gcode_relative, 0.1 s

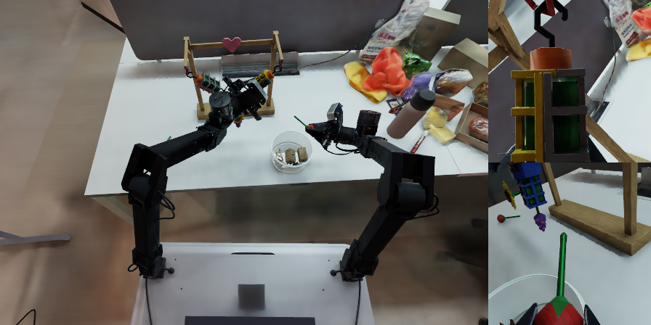R 446 -207 136, 43 87 -26, 82 -49 -28, 30. L 533 -14 257, 80 -60 2, -46 -63 -62, 38. Camera -95 13 865, 48 2 -87, 1 -100 -1

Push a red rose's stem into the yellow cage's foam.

T1 G91 G1 X3.0 Y13.1 Z5.9 A2.6 B-0.2 C0.5 S27.7
T2 G91 G1 X0.0 Y0.0 Z0.0 A0.0 B0.0 C0.0 S0.0
